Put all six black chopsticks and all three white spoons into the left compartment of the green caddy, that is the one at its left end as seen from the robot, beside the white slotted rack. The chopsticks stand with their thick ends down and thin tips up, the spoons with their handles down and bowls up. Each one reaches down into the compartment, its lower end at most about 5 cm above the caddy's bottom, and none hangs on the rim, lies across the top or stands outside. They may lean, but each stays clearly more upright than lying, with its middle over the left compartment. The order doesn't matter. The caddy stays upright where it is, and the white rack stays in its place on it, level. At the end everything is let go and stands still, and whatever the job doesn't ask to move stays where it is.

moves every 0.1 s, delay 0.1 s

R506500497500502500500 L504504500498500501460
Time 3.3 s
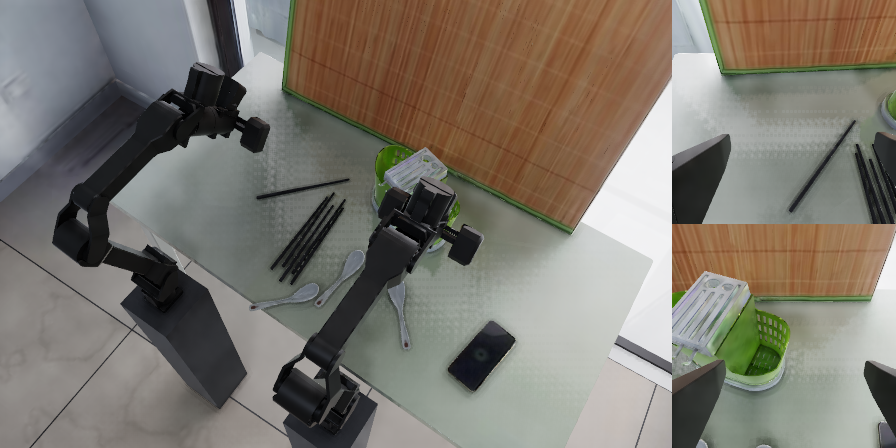C559 R551726394544563564583500444086 L456728456544566561582498443087

R511500495500504500500 L509508501495500501460
R525500488500508500500 L518517501489501503460
R536500482500512500500 L526525501485501505476
R549501472500517501500 L534536498481500507500
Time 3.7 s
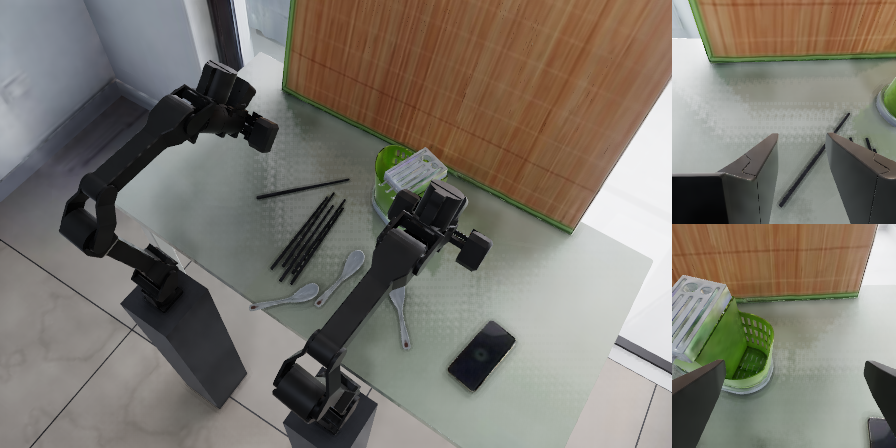C559 R558727390549563560578500437086 L461733456542573554581495442028

R554501465500519501500 L539543496478499509500
R555502457499520500500 L539547492479499511500
R552502454499520500500 L537549489480499512500
R548502450500519501500 L533550485482499514500
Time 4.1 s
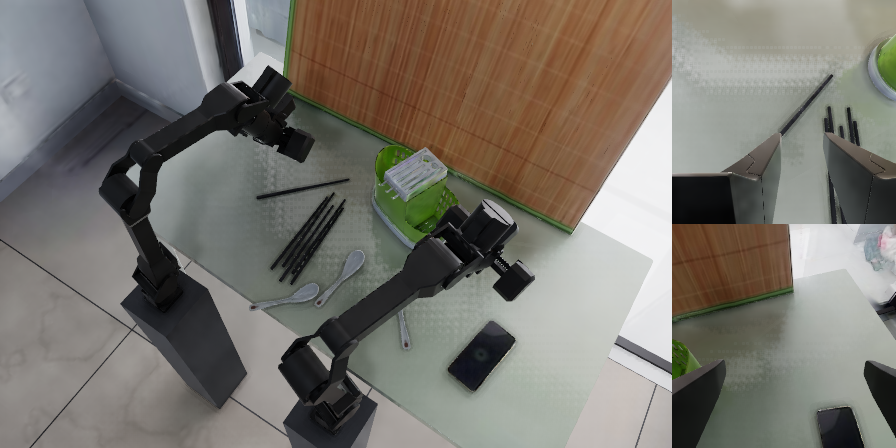C559 R579728375562564545558500419086 L476751453531590530583490445025

R545503448500519501500 L530551483483498514500
R540503444500519501500 L526551480485498514500
R537503444500518500500 L523551479487498514500
R533503439500519500500 L516544482490498512500
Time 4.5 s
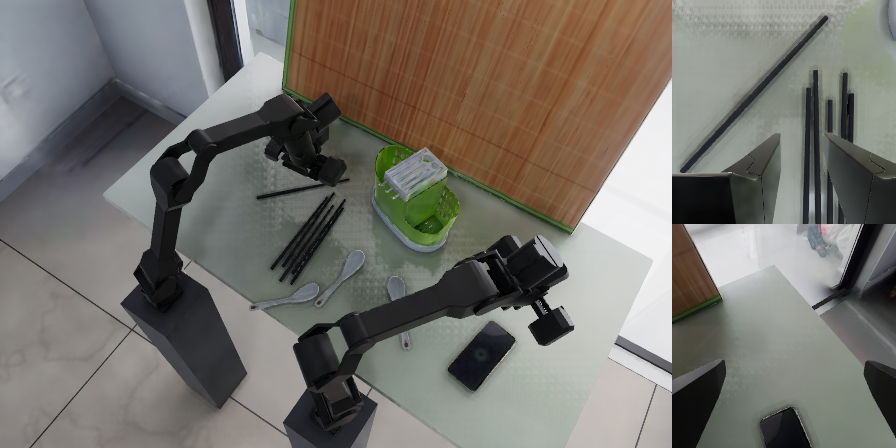C559 R597730354571565527535500406086 L487772446511599509586495449025

R530505438499519501500 L511537485493498510500
R524504436500518501500 L506524492496499505500
R520504434500517501500 L502516497498500503500
R515505434500517501500 L500507499
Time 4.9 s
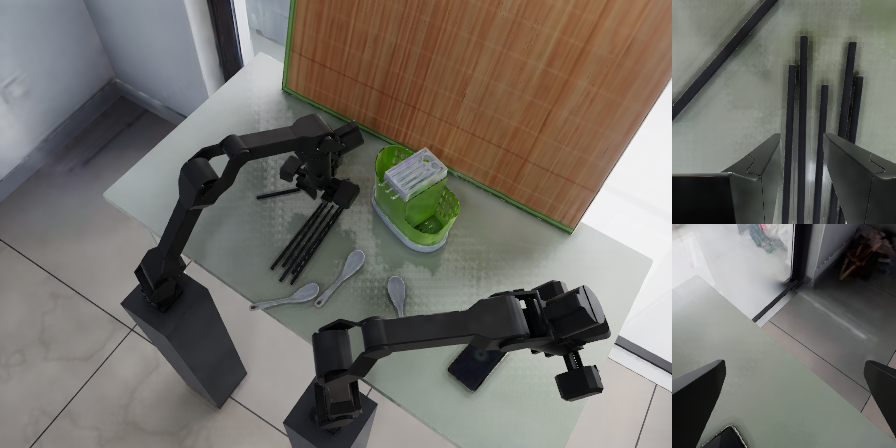C559 R608732328574566507509500400086 L491786441499600500587501451025

R512504435500517500500
R507504445500514500500
R504503454500511500500
R502502470500507500500
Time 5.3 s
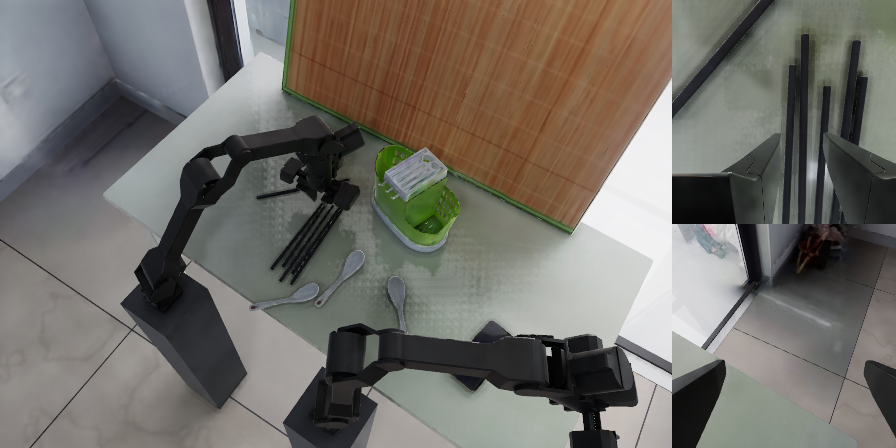C559 R613734304574567491488500401086 L491787441499600499587501451025

R501501481500505500500
R501500493
R501499498
hold
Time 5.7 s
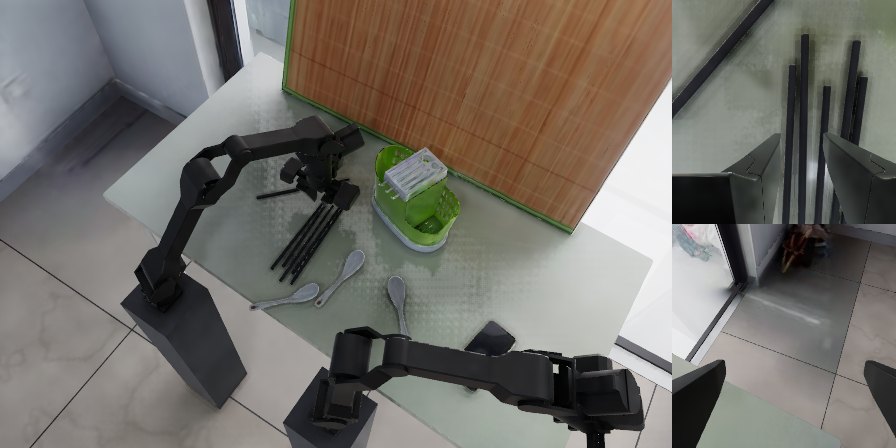C559 R613735298573567487482501402086 L491787441499600499587501451025

hold
hold
L500506502
L499514503500502500500
L500517502
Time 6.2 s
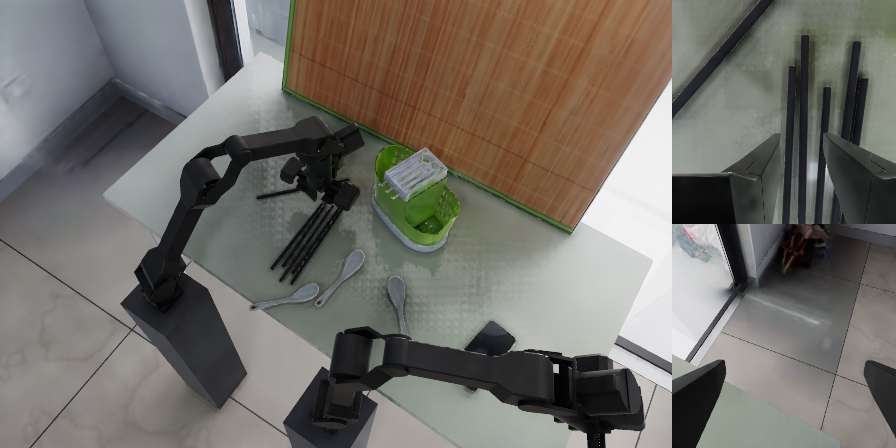C559 R613734298573567487482501402086 L491788441499600500587501451025

L499517501
L500513500
L500509500
L500506500
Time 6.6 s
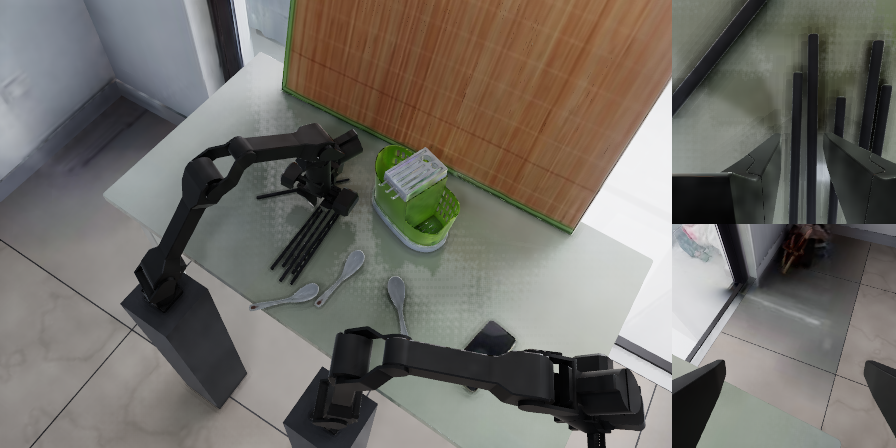C559 R613734298573567487482501402086 L491794441499600500586501449025

L500505500
L501503500
hold
hold
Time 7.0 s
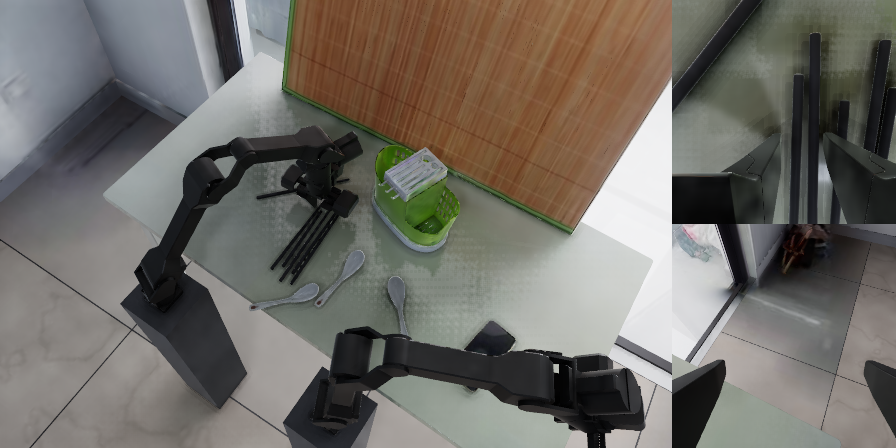C559 R613734298573567487482501402086 L491796441499600500586501449025

hold
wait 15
L500500500500500500475
L500500500500500500475
L499501500500500500489
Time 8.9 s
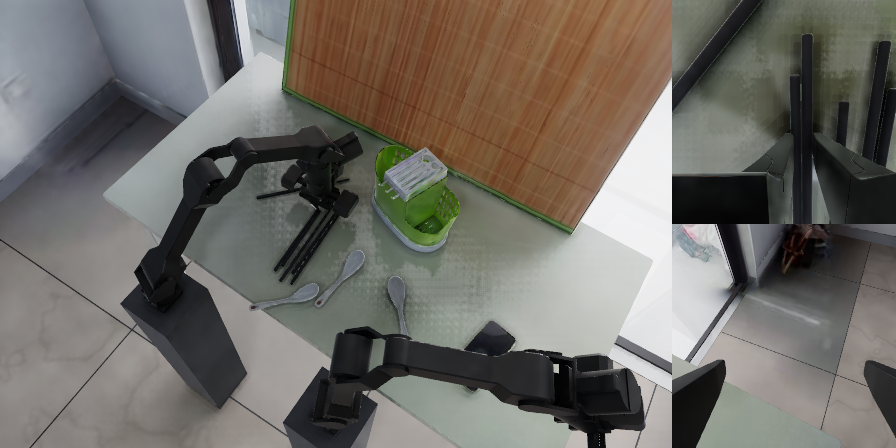C559 R613734298573567487482500402086 L491796441499600500586501449010

L499501500500500500492
L500496500500500500492
L500492500500500500492
L503480501501501498492
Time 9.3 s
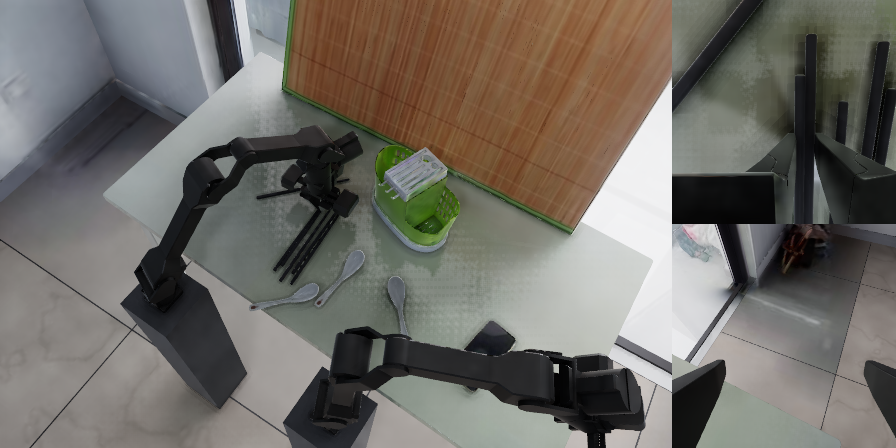C559 R613734298573567487482500402086 L491795441499600500586501449009

L505471502502502497492
L513458505506504491492
L517451506509505488492
L524444507512507483492
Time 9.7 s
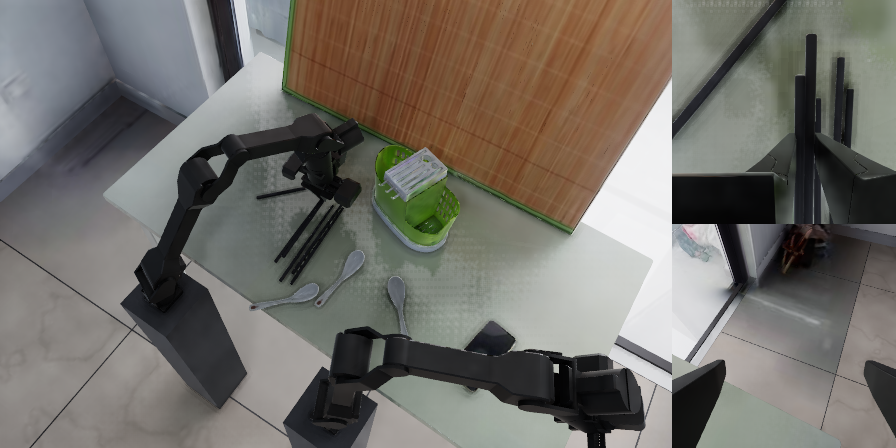C559 R613734298573567487482500402086 L494782443506600505584497447009

L528440510514508481492
L531439510515509480492
L532440511515509480492
L532440510515508481492
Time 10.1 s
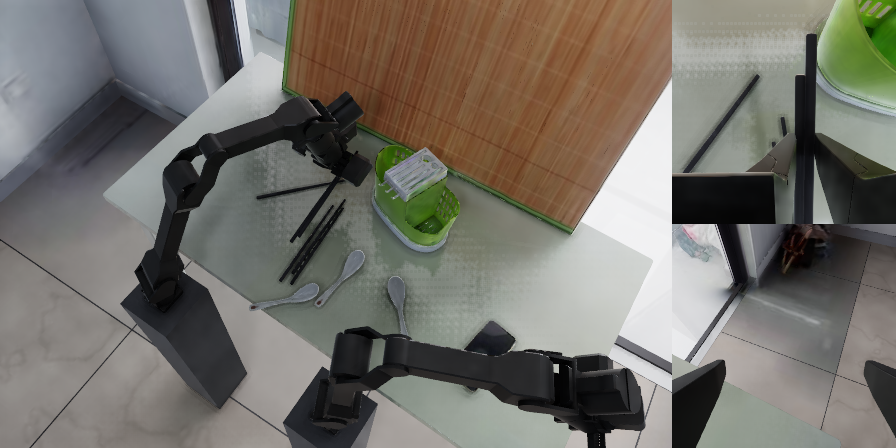C559 R613734298573567487482500402086 L506759447533592521576488436009

L531439509516508482492
L531439508516507482492
L531439508516507481492
L535441509518507480492
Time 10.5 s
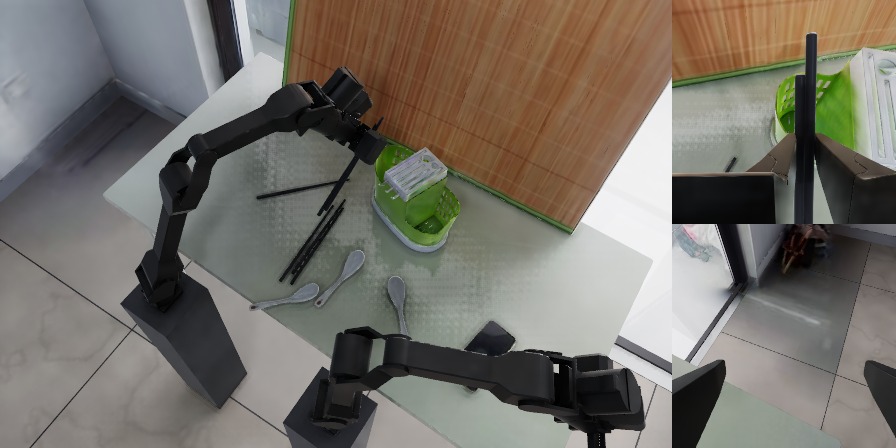C559 R613734298573567487482500402086 L519736450557575533564484425009

L539444511519507479492
L542451511521507478492
L544456510522507477492
L538469509519505480492
